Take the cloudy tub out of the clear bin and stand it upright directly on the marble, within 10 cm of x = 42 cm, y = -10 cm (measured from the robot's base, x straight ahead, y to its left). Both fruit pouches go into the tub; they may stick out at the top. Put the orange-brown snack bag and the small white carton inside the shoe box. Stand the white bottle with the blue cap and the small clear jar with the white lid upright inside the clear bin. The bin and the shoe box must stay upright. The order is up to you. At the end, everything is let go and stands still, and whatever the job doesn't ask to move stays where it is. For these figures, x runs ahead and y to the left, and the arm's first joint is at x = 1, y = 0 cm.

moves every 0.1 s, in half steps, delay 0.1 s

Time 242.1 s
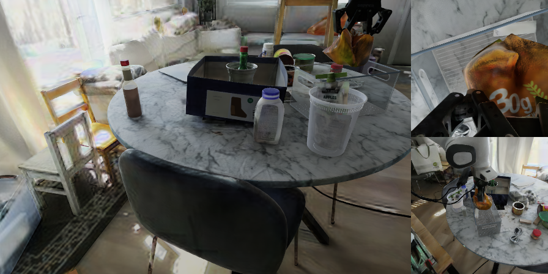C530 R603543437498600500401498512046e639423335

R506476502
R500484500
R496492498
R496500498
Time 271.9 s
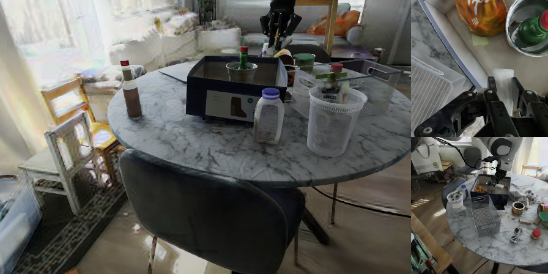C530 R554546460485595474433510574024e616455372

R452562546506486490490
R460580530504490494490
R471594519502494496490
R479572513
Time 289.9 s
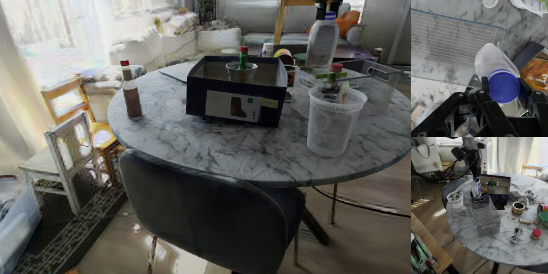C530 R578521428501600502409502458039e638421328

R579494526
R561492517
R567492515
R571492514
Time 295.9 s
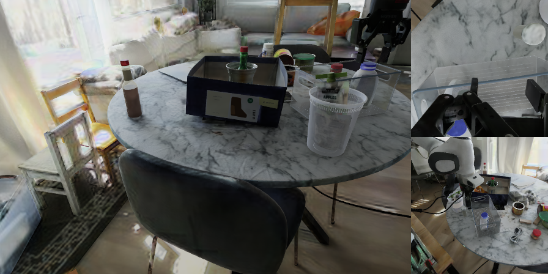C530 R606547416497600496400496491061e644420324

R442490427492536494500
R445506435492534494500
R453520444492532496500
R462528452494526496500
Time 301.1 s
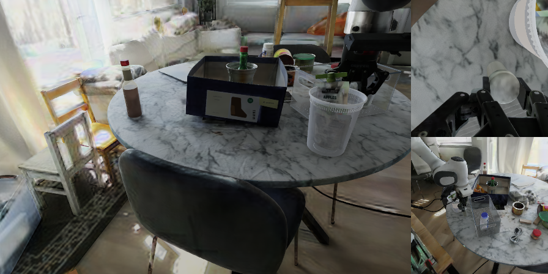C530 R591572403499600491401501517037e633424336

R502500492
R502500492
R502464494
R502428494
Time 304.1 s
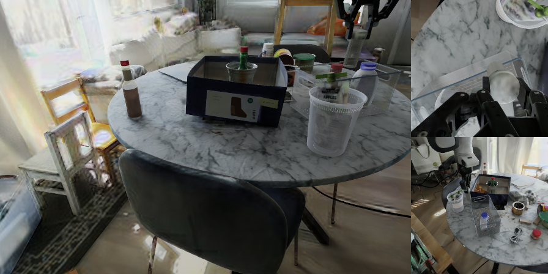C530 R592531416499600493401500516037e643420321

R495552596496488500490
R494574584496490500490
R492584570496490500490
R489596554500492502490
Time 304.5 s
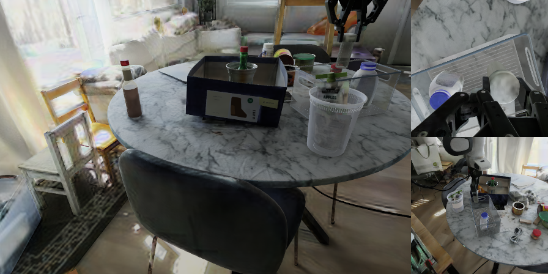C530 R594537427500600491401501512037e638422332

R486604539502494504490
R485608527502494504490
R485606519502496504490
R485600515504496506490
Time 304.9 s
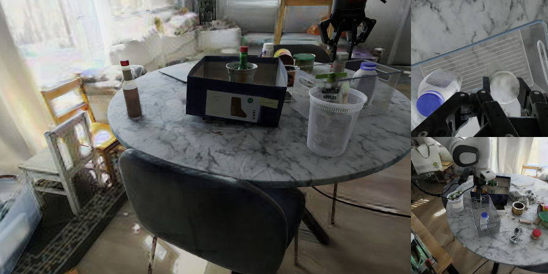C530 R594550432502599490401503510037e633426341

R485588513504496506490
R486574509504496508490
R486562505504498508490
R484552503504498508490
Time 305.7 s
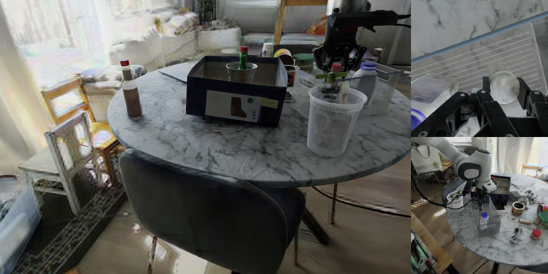C530 R594566433503599490401504510037e629430350

R484532501503498510490
R484530501503498510490
R484530499504498508490
R486530499504498508490
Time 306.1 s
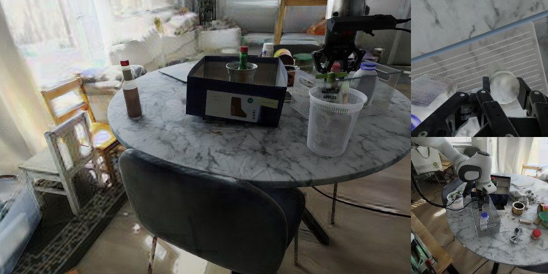C530 R594568433503599490401504510037e628431351

R486524499504498508490
R486520499504498508490
R486518499502498508519
R486516499504498508519
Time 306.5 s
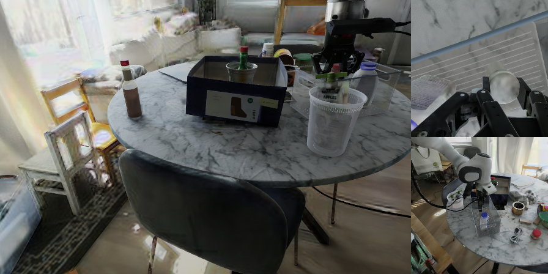C530 R594569433503599490401504509037e628432352

R486516499504498508519
R490514499502498506513
R494510500502500504505
R498506500
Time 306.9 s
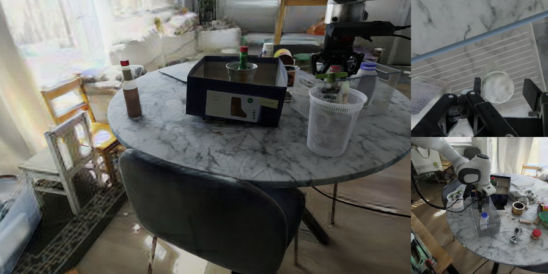C530 R592571433500600491400501509056e628432352

hold
hold
hold
hold
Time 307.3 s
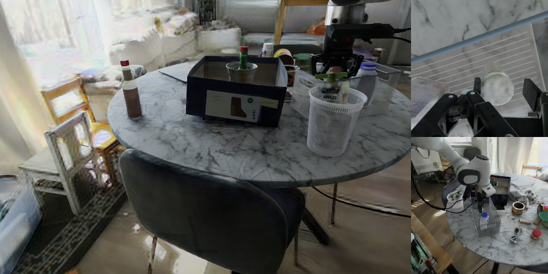C530 R592571433499600492400500509056e628432352

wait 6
R504482500
R508464500
R508424500
R506386496
R506358490496498498513
R508342490496498498513
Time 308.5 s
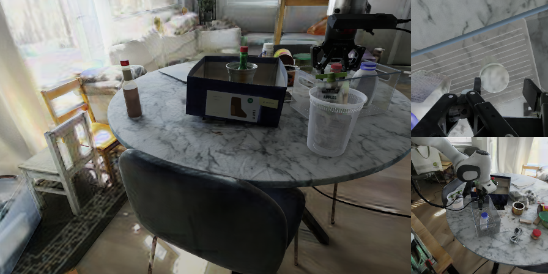C530 R592563434498600493400499509057e630430348

R512340491496498496530
R516344491496500494521
R518392493496500494519
R520438495496500492512
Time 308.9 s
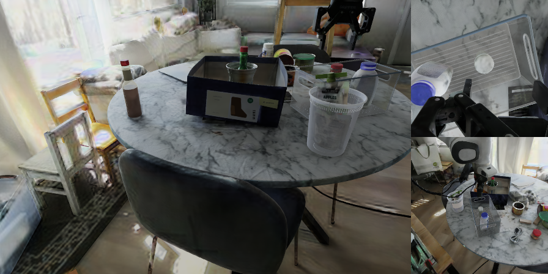C530 R591541434496600493400496508080e635424338

R520478495497500490500
R520498497497500490500
R518502499497502490500
R518502499497502490500
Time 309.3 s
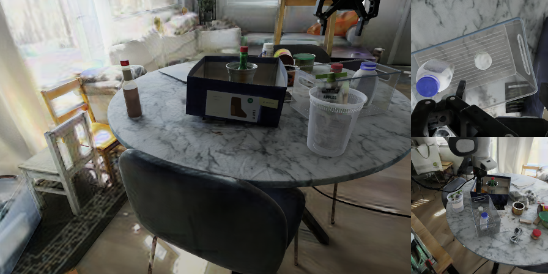C530 R591535433496600493400496508088e637423335

R514500501496502492500
R506500502498502494500
R500498504
R496500504
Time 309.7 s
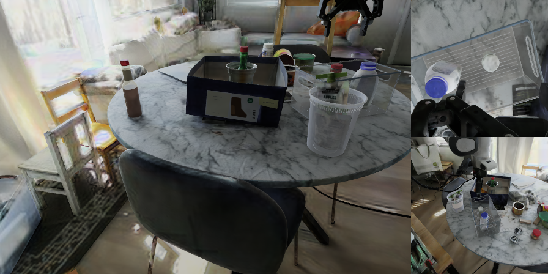C530 R594536433499600492400500509088e637423335

R496500504
R496500502
hold
hold
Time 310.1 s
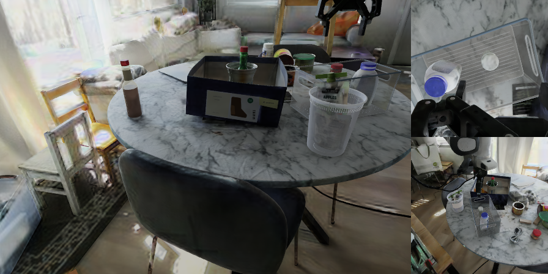C530 R593536433500600492400501509088e636423336

hold
hold
hold
hold
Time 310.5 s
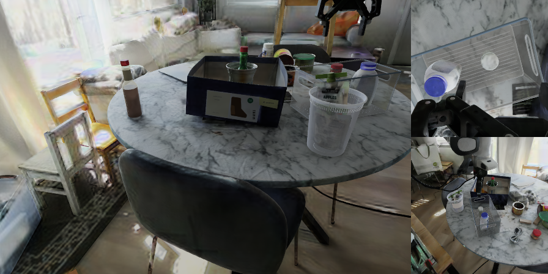C530 R593536433500600492400501509088e636423336

hold
hold
hold
hold
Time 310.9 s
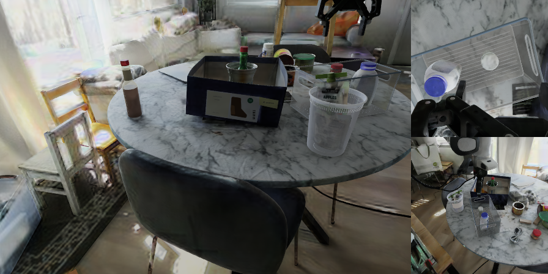C530 R593536433500600492400501509088e636423336

hold
hold
hold
hold
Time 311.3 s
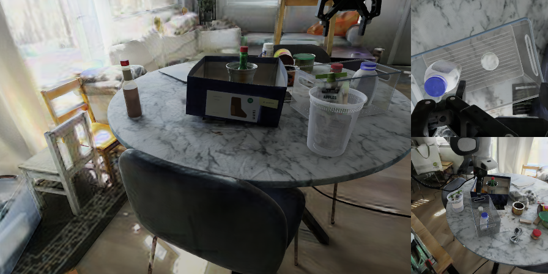C530 R593536433500600492400501509088e636423336

done
